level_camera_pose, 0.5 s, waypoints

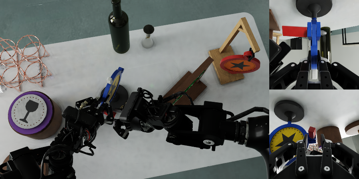R -61 863 177, -63 74 22, -42 -9 -90, 35. L -98 849 233, 35 52 78, -91 0 41, 14. Camera 1011, 0 96 30, 100 0 0
R485716294437574522458491410035 L475712308535552578409500541014

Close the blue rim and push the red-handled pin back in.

R498716285434571524442472424036 L475712309546552572415500553000
